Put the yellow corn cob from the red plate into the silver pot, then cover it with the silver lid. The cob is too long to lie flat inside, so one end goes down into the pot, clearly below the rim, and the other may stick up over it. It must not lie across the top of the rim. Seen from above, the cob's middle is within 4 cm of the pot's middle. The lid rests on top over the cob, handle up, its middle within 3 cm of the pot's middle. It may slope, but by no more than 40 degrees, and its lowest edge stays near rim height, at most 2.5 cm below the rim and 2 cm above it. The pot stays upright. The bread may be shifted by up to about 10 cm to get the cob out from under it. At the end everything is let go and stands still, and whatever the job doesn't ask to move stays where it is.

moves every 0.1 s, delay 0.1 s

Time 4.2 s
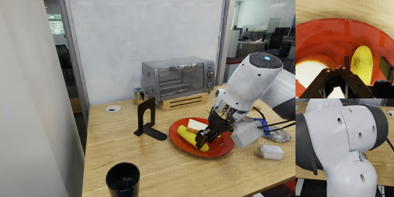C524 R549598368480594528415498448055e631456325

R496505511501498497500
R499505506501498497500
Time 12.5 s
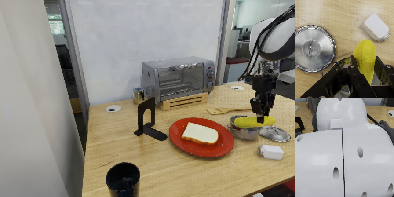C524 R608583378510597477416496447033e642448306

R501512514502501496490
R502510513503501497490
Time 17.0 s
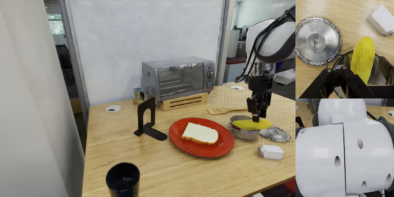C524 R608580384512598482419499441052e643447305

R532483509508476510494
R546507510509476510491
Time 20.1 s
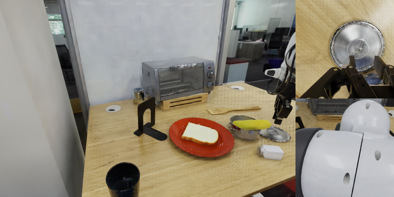C524 R632592390500600500452500412038e648447307

R501526503
R501523503
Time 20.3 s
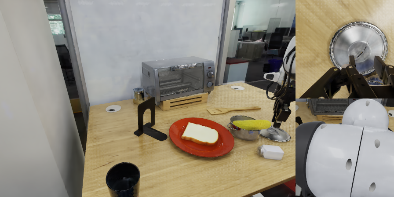C524 R632596390500600500452500412038e647448310

R500520503
R500515503
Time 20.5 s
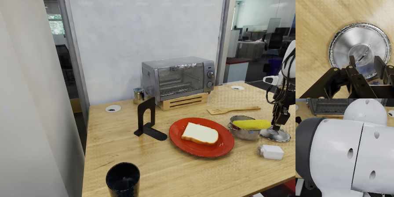C524 R633599390500600500452500412038e646449313

R499510503
R499506503
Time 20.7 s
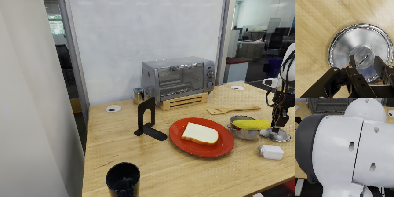C524 R633601390500600499452499412038e645450315

R499503503
R499501503
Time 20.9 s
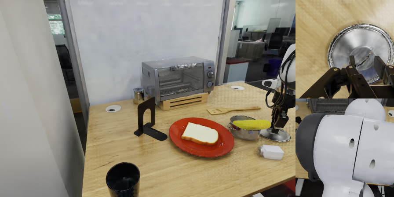C524 R633601390500600499452499412038e645450316

R499501502
R500501502
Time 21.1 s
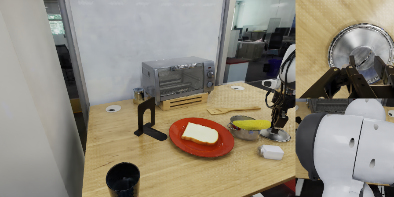C524 R633601391500600500452500412038e645450316

hold
hold
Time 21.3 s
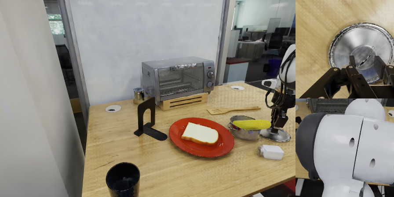C524 R633601391500600500452500412038e645450316

hold
hold
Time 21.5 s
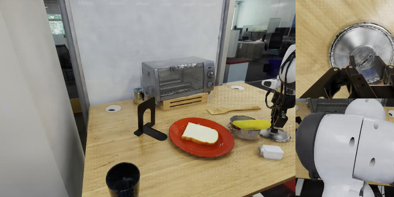C524 R633602391500600500452500412038e645450316

hold
hold
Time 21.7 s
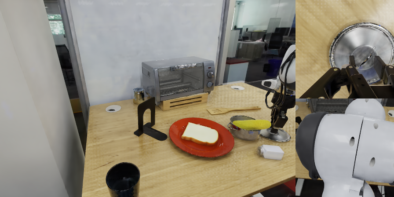C524 R633602391500600500452500412038e645450316

R500499499500499500462
R500499499500499500462
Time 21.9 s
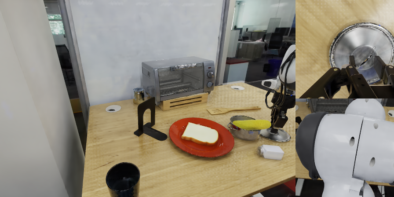C524 R633602391500600500452500412035e645450316

R500499499500500500465
R500499499500500500475
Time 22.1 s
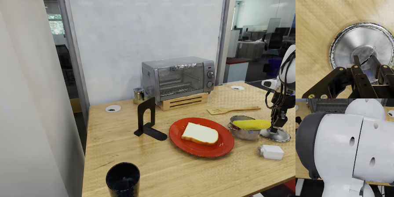C524 R633602391500600500453500412015e645450316

R500499499500500500485
R500499499500500500495
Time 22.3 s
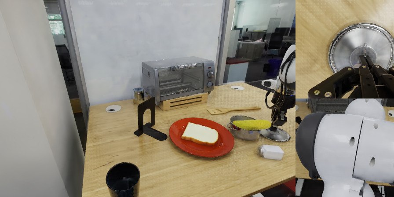C524 R633602391500600500453500412003e645450316

hold
hold
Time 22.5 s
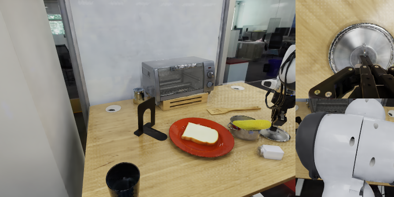C524 R633602391500600500453500412003e645450316

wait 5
R500492499
R500485499
R502472501498501499497
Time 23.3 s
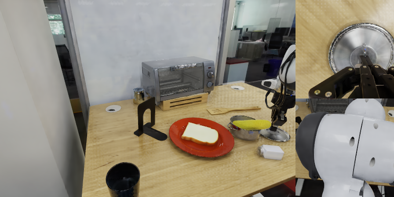C524 R632601391500600501453501412003e645450315

R505461502496501498497
R507447509493503495497
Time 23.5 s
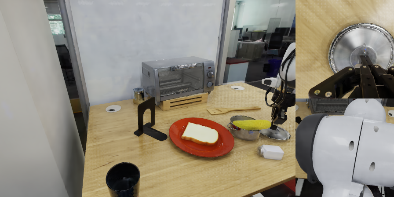C524 R632596391500600498453498412003e646449311

R509437516491504493497
R496433526488505490497
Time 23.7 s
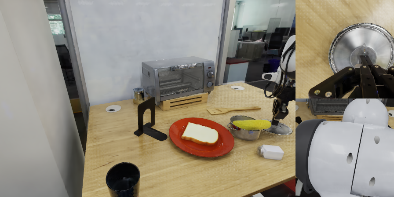C524 R632590392501600495452496412003e647448308

R483434534487506489497
R462447526485506487497
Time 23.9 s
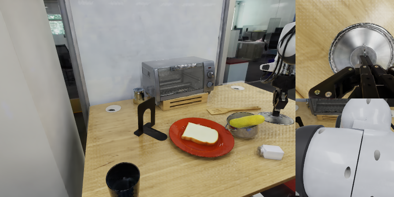C524 R630579395503599489450492414003e647447306

R446462515484506485497
R443482502485506485497
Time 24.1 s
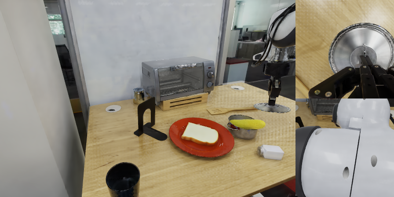C524 R622570397507598481448488416003e645448307

R446495495487505486497
R458503493490504488497
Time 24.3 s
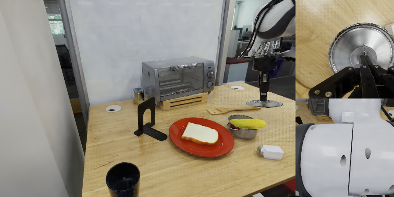C524 R612568394511596475446485417003e642449311

R468505494492504490497
R480504497495504491497
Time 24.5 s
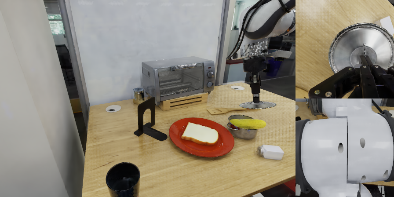C524 R604569391515594470444483419003e639450314

R488502500496504493497
R495500503497503494497
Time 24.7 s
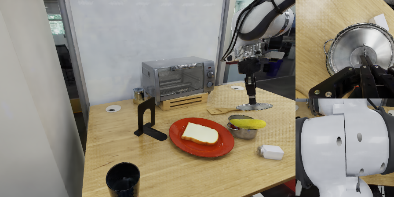C524 R602570390516594469444483419003e639450315

R500500505498503495497
R502500506499503496497
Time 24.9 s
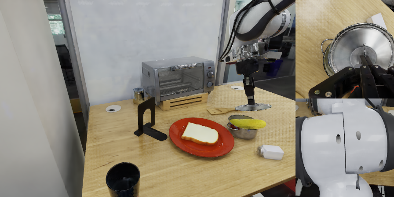C524 R601569390517593468443483419003e638451316

R502500506499503496497
R502500506499503496497
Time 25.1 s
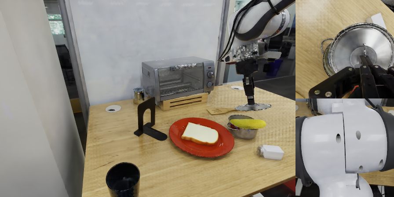C524 R601569390517593468443483419003e638451316

R502500506499503496497
R502501506499502496497
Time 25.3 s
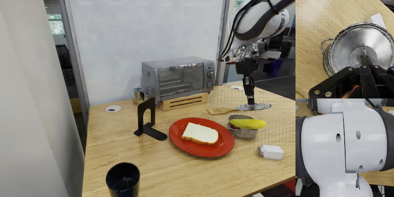C524 R601569390517593467442483421003e638451316

R503502505500501497497
R503502504
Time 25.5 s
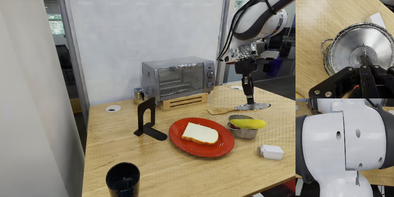C524 R601569391518593467441483421003e637452318

R503501502
R503499501
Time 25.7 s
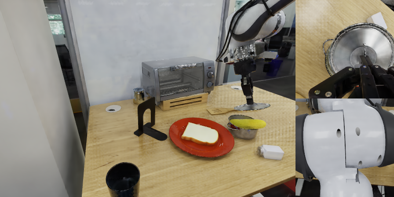C524 R601570392519592467440484421003e637452318

R502498500
R501498499
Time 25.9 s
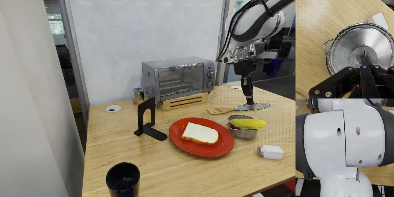C524 R602570392519592467440484421003e637452319

hold
hold
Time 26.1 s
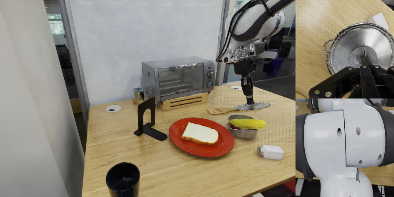C524 R602570392519592467441484421003e637452318

hold
hold
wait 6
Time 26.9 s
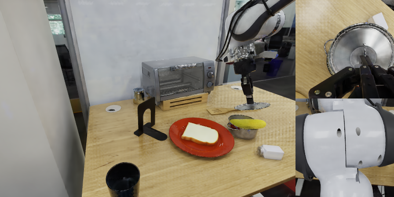C524 R602569392519592467441484421003e637452318

R501501498
R501501499
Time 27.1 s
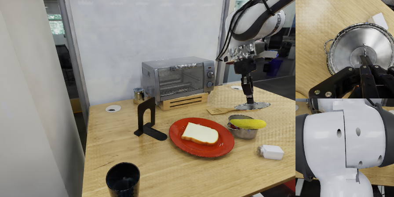C524 R602569392519592467441484421003e637452318

hold
hold
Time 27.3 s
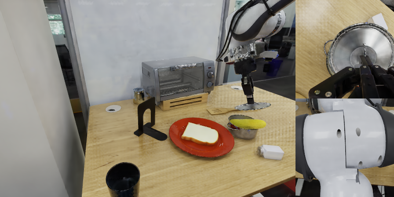C524 R602569392519592467441484421003e637452318

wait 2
R499505502498500505497
R498510503496501509497
R497517505496501509497
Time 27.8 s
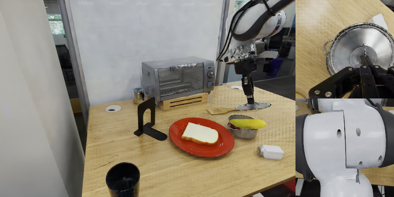C524 R603570392519592466441483421003e638452318

R494523506497502509497
R492528507498501507497
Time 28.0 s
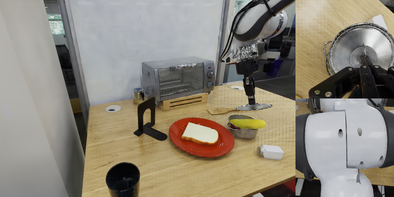C524 R604572392515592465441480422003e638452319

R490530506499501505497
R490529506499501504497
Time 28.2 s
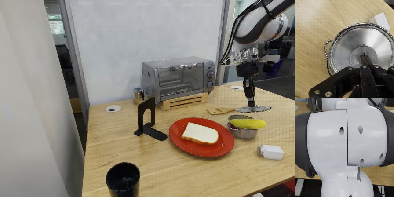C524 R604575392515592465441479422003e638453320

R490527506499501504497
R490522505499501504497
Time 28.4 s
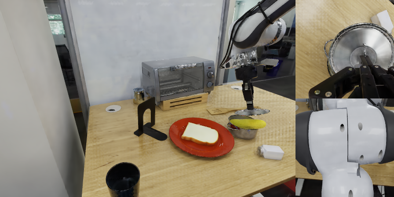C524 R603578392515592465441479422003e637453322

R491518505499501504497
R491513505499501504497
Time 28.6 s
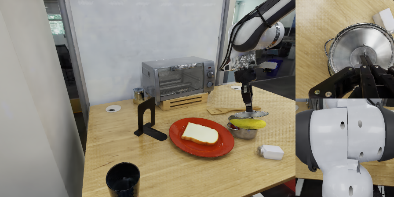C524 R603580393514592464441479422003e637454323

R491509504499501504497
R491507504499501504497
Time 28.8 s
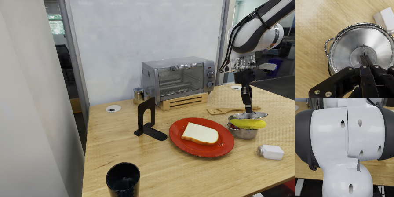C524 R603581393514592464441479422003e636454324

R491507504499501504497
R491507504499501504497
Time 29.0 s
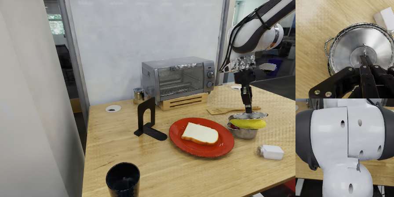C524 R603581393514592464441479422003e636454324

R493506504499501503497
R496505504
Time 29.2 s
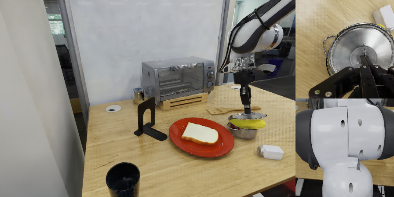C524 R602582393512592464441477422003e636455324

R498502504
R499500504
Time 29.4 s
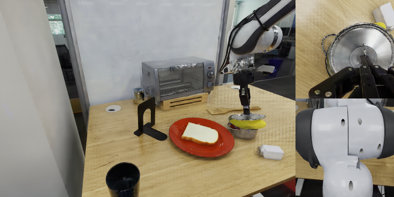C524 R601582393511592463441476423003e636455325

R499499502
hold
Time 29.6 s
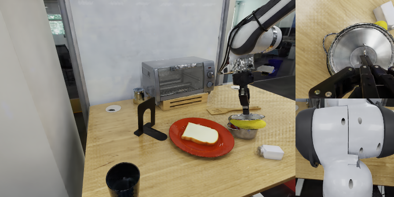C524 R601583394511592464441476423003e636455326

hold
hold
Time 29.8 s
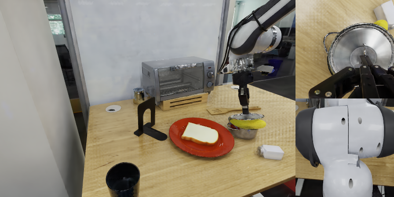C524 R601582394511593464441476423003e636455326

hold
hold
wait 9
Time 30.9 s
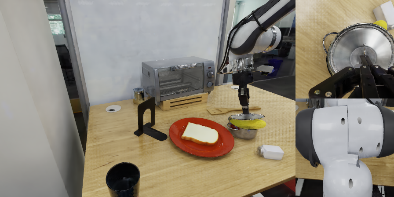C524 R601582394511592463441476423003e636455326

R500499500500500500523
R500499500500500500523
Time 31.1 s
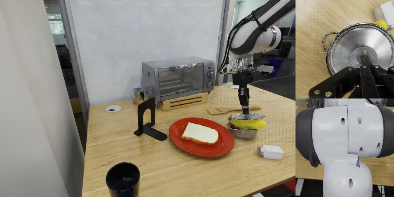C524 R601582394511592463441476423004e636455326

R500499500500500500521
R500499500501500500512
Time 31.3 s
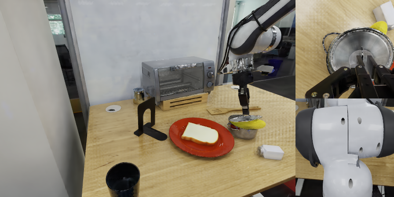C524 R601582394511592463441476423023e636455326

hold
hold
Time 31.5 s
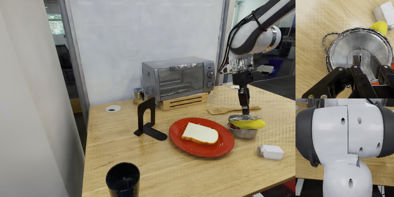C524 R601582394511592463441476423026e636455326

hold
hold
hold
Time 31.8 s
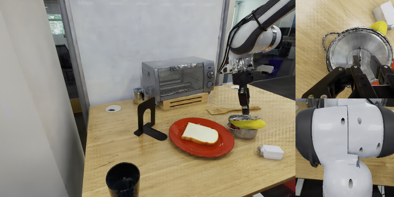C524 R601582394511592463441476423026e636455325

hold
hold
